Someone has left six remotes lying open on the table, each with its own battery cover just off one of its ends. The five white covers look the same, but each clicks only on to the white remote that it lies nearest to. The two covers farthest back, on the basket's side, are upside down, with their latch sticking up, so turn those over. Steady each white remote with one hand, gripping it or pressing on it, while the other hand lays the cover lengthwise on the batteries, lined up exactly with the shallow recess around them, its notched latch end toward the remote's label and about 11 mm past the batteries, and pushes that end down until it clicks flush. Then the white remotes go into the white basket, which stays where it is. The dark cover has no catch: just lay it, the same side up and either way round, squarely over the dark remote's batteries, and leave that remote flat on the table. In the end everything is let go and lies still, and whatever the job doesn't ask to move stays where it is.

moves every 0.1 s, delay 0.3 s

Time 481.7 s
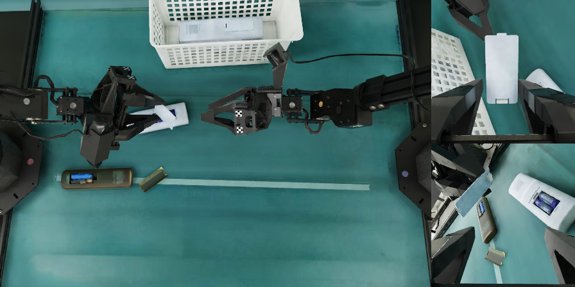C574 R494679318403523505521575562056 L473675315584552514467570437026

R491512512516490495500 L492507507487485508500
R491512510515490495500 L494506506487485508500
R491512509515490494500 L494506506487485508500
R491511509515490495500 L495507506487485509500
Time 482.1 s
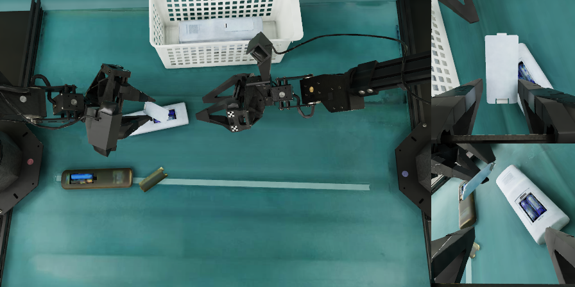C574 R491682321405530497516560579056 L468679318573565519474553419026

R490511507515490495500 L496509506487485509500
R490512507515490496500 L498511505487484510500
R489511506515490496500 L498512505486484510500
R490511506516490496500 L500512504488486511500
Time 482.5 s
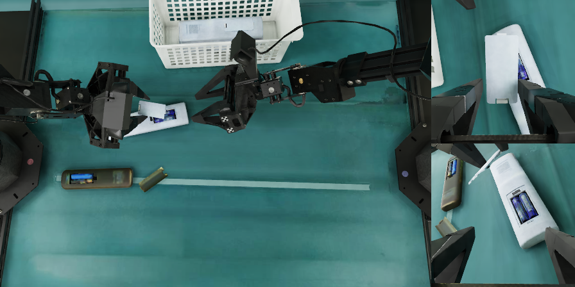C574 R488685322408538489507542590056 L465682319562576520487536408026

R490510506515491496500 L502511503488488510500
R493507505509494498500 L502507503493493507500
R494507504508495498500 L502506503493493506500
R494505504508495499500 L502507503493492506500
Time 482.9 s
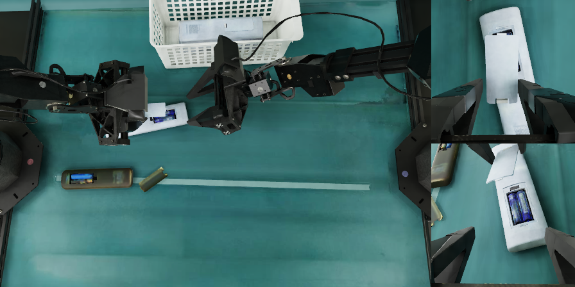C574 R484689322412545484494523597056 L464686320548586517502518402026

R494505504508496498500 L503507503493492506500
R493505503508496498500 L503508503493492506500
R492505502508495499500 L503508502493492507500
R492505500508495499500 L502507502493492507500
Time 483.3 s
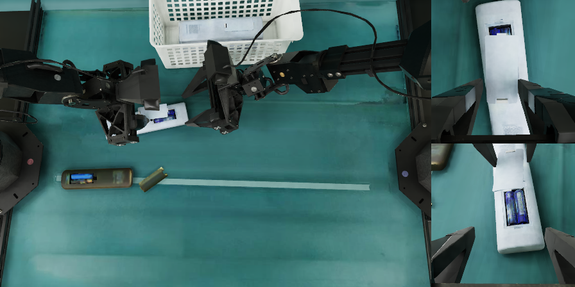C574 R482691322415549482486511598056 L465689320539591513511509401026

R494504500504497499500 L502504503496495504500
R496502500 L501501504
R498501501 L501500503
R498500502 L501500503
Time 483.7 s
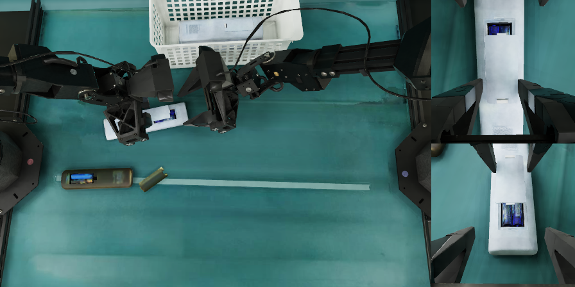C574 R481693322417553482479500598056 L465692320531595508520501402026

R498500502 L501500503
R498500502 L501499503
R498500501 L501499503
L501499502
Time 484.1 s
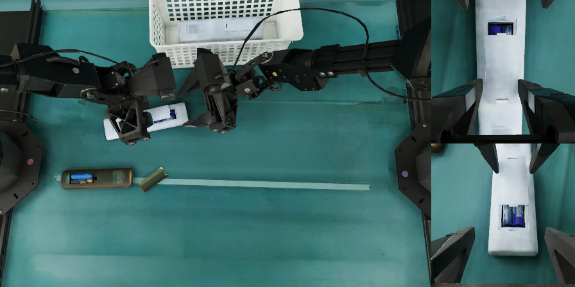C574 R480693322418553481477499597056 L465692320530595507522501402026

hold
hold
hold
hold
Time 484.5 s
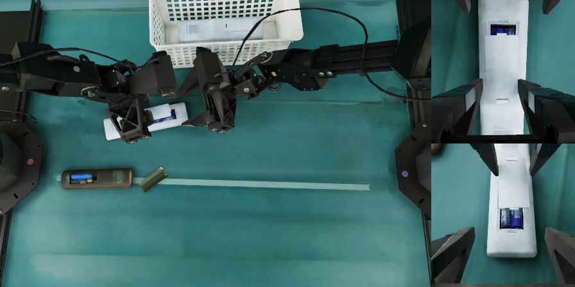C574 R480693323417553482479500598056 L466692320530595508522501403026

R495504500 L501503500
R491507501 L502505500
R492506501500501500500 L502504500
R496506499 L503504500
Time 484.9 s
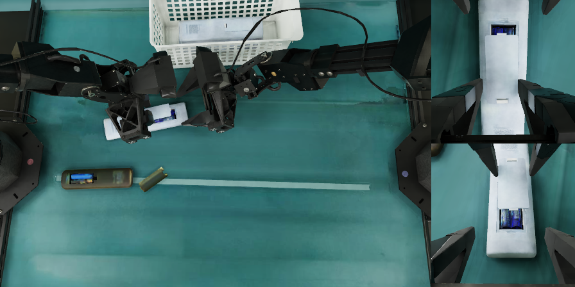C574 R480693323417553482479500598056 L466692320530595508522501402026

R499508498 L503504499
R500508499 L503504499
R500508499 L503503499
R500508499 L503503499
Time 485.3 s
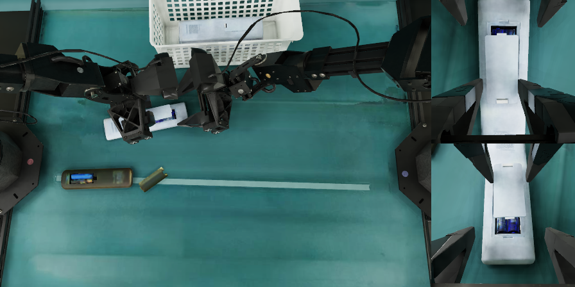C574 R478696323417553483480501598056 L466694321530595508522501402026

R500508498 L504503499
R500507498 L504502498500501499500
R500503499 L502501498
L502500498
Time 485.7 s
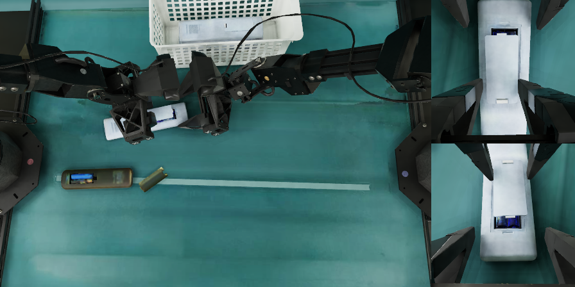C574 R478699323417553483481501598056 L466695321530595508522501402026

L502500498
L501500498
L501500498
L501500498
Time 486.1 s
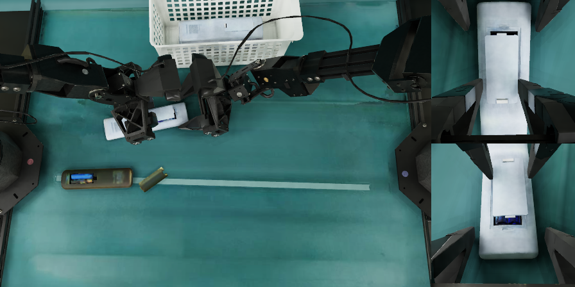C574 R478700323417553483481502598056 L467696321530595508521501402026

L500500498
hold
hold
hold
R500500500501500500477 L503501500
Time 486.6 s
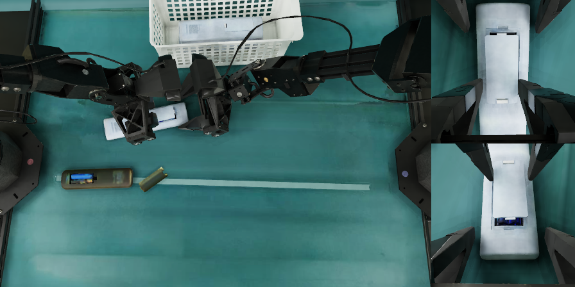C574 R478700323417553483480501598056 L467696321530595508521501402026

R500500500500500500477 L506501501
R500500499500500500485 L506501501
R500500499500500500485 L504500501
R500500499500500500485 L502499501
hold
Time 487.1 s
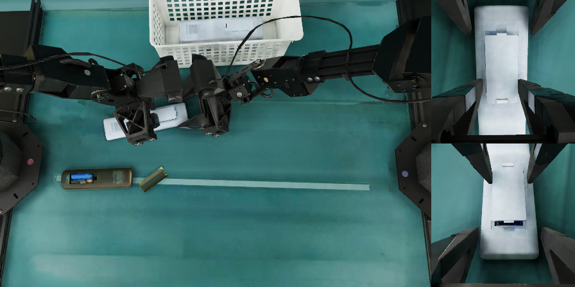C574 R478700323417553483480500598049 L468696321530595507521501402026

hold
L501499501
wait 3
L500502500
L499503500
L499504500500500501500
L499505500499500502500
L497508499
L496510499499500503500
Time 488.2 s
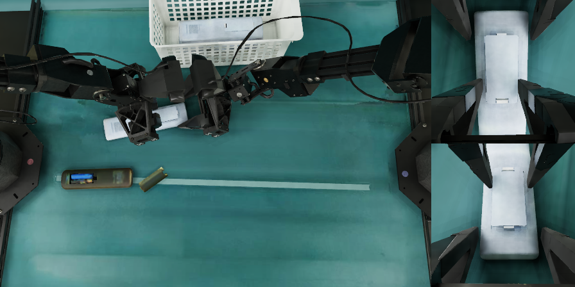C574 R478700323417553483480500598049 L469696321530595507520501402026

L497507499
L497505499
L497505499
L497505499
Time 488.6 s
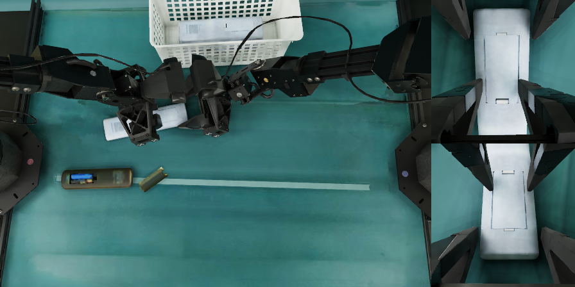C574 R478700323417553483480500598049 L468698321529596507521501402026

L497505499
L497505499
L497505499
L497504499
L497504499
L498502500499500501514
L499500500499500502514
L500493500500500501509
L500487500
L500489500
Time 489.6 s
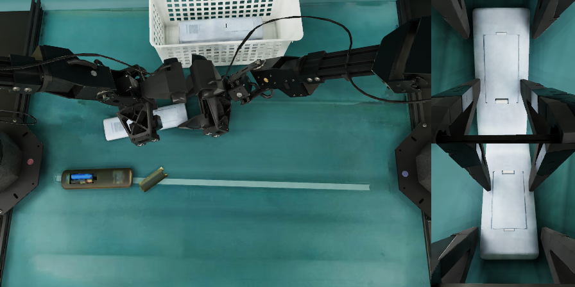C574 R478700323417553483480500598049 L468698320528596506521501402034

L502491500
L502493500
L501494501
L502494501
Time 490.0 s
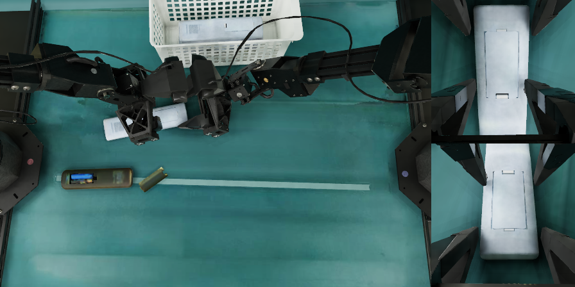C574 R478700323417553483480500598049 L468697320526596506520501402039

L502494501
L501496500
L501497500
hold
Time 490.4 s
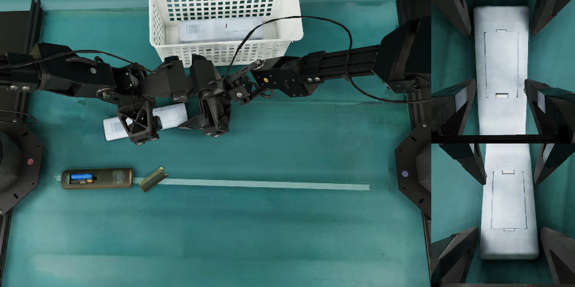C574 R478700323417553483480500598049 L468696320526596506520501402039

hold
hold
hold
hold
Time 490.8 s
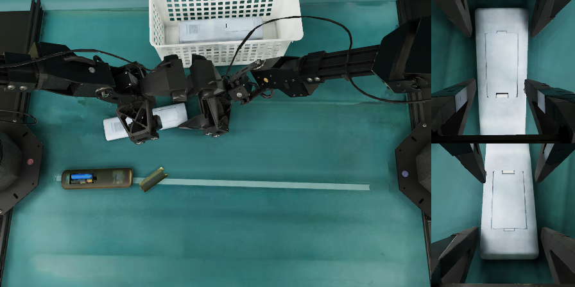C574 R478700323417553483480500598049 L468695321527596507520501402039

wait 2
R500499500 L500486497500497498500
R501496501 L499472493500493495500
R501496500 L500472492500494495500
R503486501 L499470486499492493500
R506477502 L497468480498489492500
R505471505502502502490 L495478472497490495500
R506473506504503502490 L495493467496492500500
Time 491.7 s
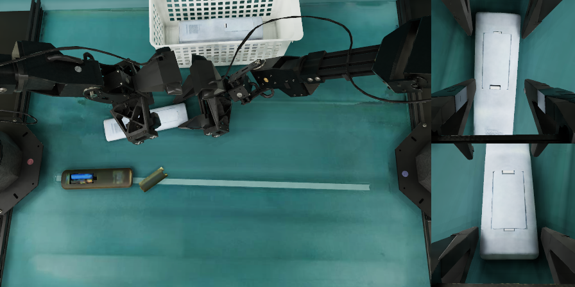C574 R478700323417553482479500598049 L469687319532595508527499404039

R507469510508507503490 L493509468496495505500
R508463512512510504490 L493516469497497507500
R506471508509508503490 L494516481498498506500
R505470505510508502490 L494516487499499506500
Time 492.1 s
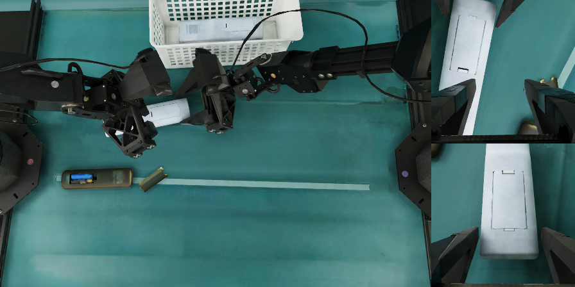C574 R480691323416553485481497598049 L469678308538592509541492409039

R507467506513510502490 L494515491500499506500
R506471505510509502490 L495513494500500505500
R507470506508509500490 L495513493500501505500
R508468508508509498490 L495513493500499504500
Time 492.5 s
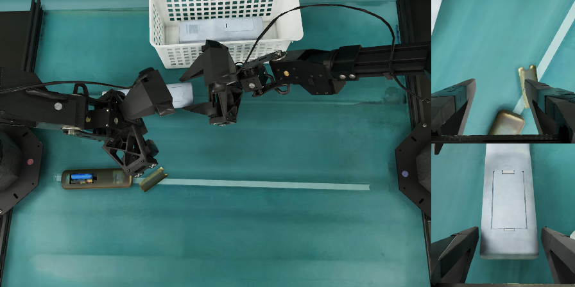C574 R482680328414551502491481598049 L468680301534594507544491411039

R508466509509509498490 L495513493500499504500
R510466511506508496490 L495513491500500505500
R512466514504508495490 L496514492500500505500
R510468514503507495490 L495513493500500505500
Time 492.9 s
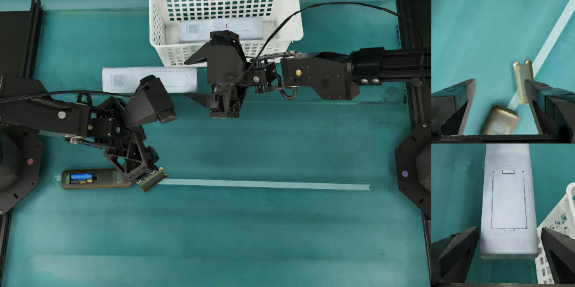C574 R485669331416550518501468595049 L468681298532594507546491411039

R510474517500505494490 L496512492500499505500
R507483513495503496490 L497511495500499504500
R512484519492505496490 L498511493500500504500
R518488528490505495490 L498510493500499504500
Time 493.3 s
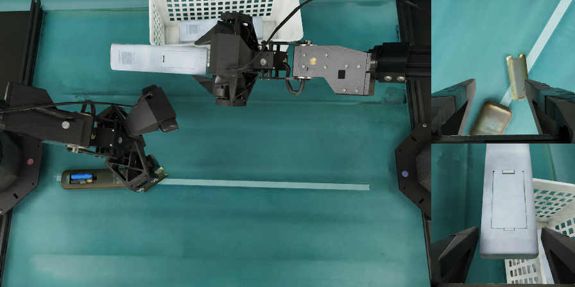C574 R490660335422555530506459591049 L467684295529595507547492412039

R522491534490503494490 L498511492501499504500
R521493533489503495490 L499510493501500504500
R521495532488501497490 L499511493501500504500
R522495531487498500490 L499511494501499504500
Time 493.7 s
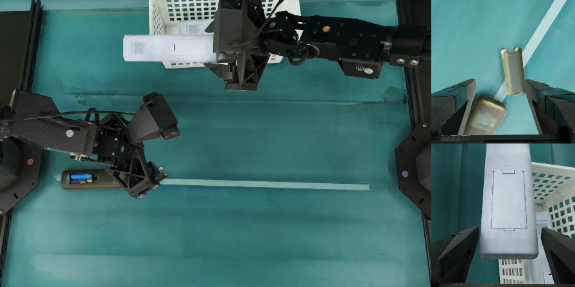C574 R496658341428564527504465594049 L466686292526596506549493413039

R521496530487498501490 L498511494501499504500
R521495532486498506490 L498512495501498504500
R521499532485496508490 L498513495501498504500
R518502529486497509490 L499513496501498504500
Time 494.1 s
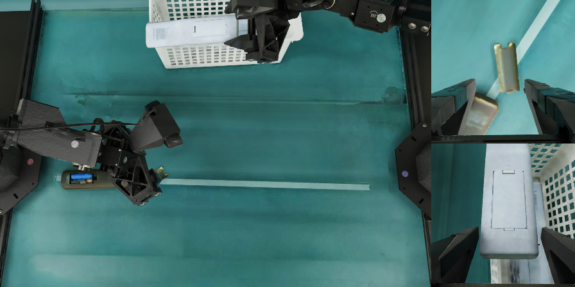C574 R505658351431571517501478597049 L466688290524597507550494414039

R516507529487497509490 L499514498501498505500
R514511527488497510490 L498515500501497505500
R505524519492498501490 L498513501501497505500
R497532513496500492490 L498511501501498504500
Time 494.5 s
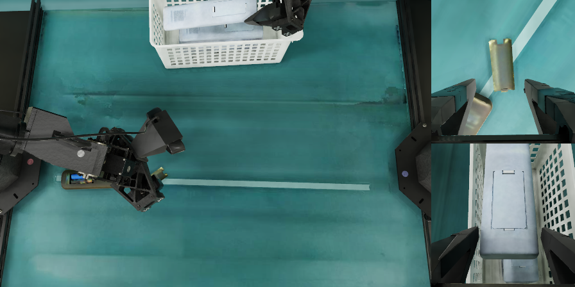C574 R514658361425566503497492600049 L466691287521598508553496415039

R490533504499499488490 L499508501501499503500
R493528500499499488490 L498508501501500503500
R498524499500499489490 L498508501501500503500
R500516501500499493490 L498508502
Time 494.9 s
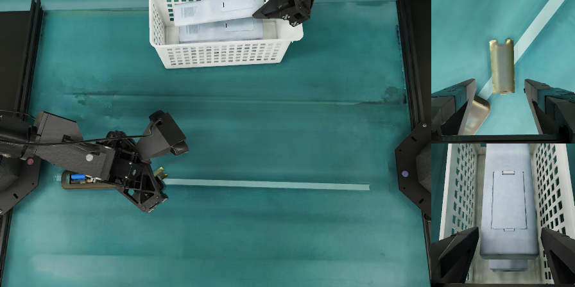C574 R517666367426568498496500600049 L466693287517598509556498417039

R500513501500499493490 L498507502
R502516501499500492490 L498507501
R503519500499499492490 L499506501501499502500
R502514501500499494490 L499506501
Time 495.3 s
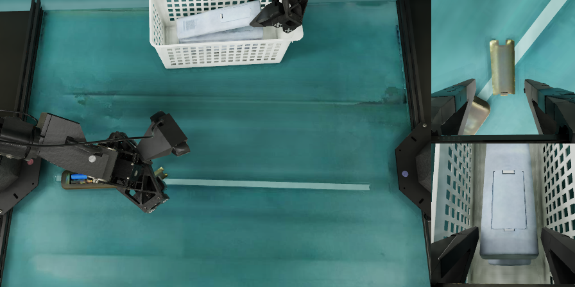C574 R516672367434575497496500600049 L466694287516598509557498418039

R501513501499499495490 L498506501
R501513501499500495490 L498506501
R502514501499500494490 L498504501
R502514500500500494490 L499503501
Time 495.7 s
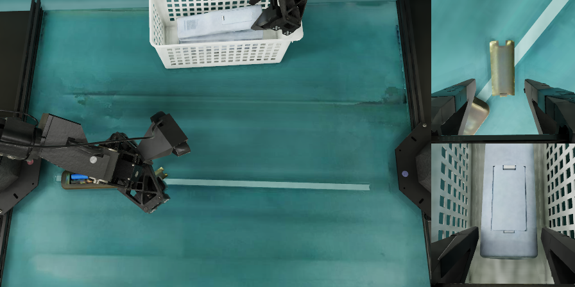C574 R517675367439580498496500600049 L466694287516598509558499418039

R503514501500500494490 L499502500
R501511500500499495490
R500509501499499497490
R499507500
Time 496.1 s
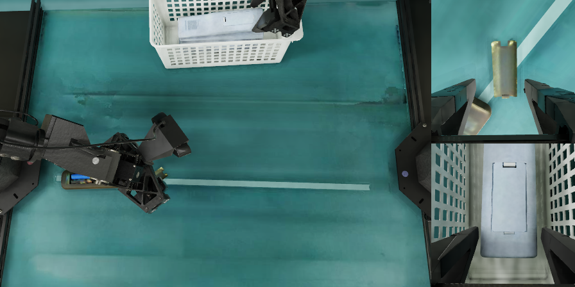C574 R518678367444583498496500600049 L466696288515598510557500418039

R499506500
R499505500
R499505500
R499504500
